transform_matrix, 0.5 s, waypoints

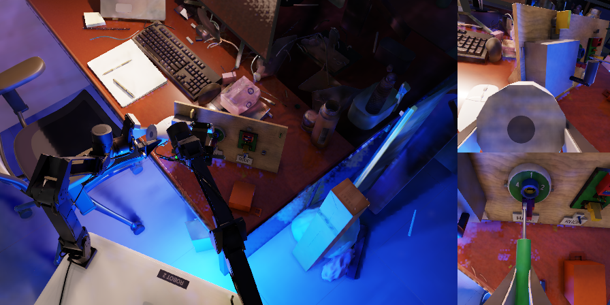R 410 43 149, 53 -2 -85, 15 -98 12, 15. L 435 250 111, 77 -59 -24, -55 -81 22, 71. Camera -153 -269 1244, 47 19 -86, 37 -93 0
right matrix: 0.836 0.152 0.526 0.410 0.194 -0.981 -0.025 0.043 0.512 0.123 -0.850 0.149; gripper: 0.015
left matrix: 0.326 -0.548 0.771 0.435 0.040 -0.806 -0.590 0.250 0.945 0.223 -0.241 0.111; gripper: 0.071

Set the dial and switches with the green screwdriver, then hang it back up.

right matrix: 0.833 0.140 0.535 0.396 0.183 -0.983 -0.027 0.040 0.522 0.121 -0.844 0.158; gripper: 0.000
left matrix: 0.326 -0.547 0.771 0.435 0.040 -0.807 -0.590 0.250 0.945 0.223 -0.241 0.111; gripper: 0.030
